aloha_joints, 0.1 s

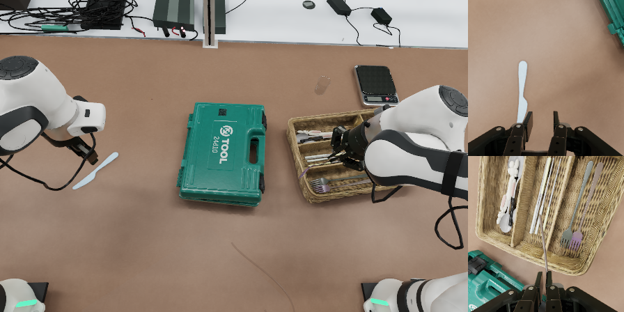R joints 17 -22 7 -162 25 152 66, 369 -319 183, 11 22 -97, -85 -48 -21, 9. L joints 99 19 -122 -156 19 146 -1, 362 357 154, -4 -12 -99, -57 -81 12, 32. Camera -2 2 903, 45 -5 -89, 0 -100 6
[1.731, 0.337, -2.123, -2.722, 0.328, 2.553, -0.020, 0.36, 0.300, -0.387, 0.129, -2.822, 0.433, 2.646, 1.156, 0.10]

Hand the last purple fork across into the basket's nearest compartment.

[1.795, 0.280, -2.102, -2.765, 0.458, 2.607, 0.032, 0.35, 0.128, -0.362, 0.199, -2.833, 0.278, 2.607, 1.382, 0.00]
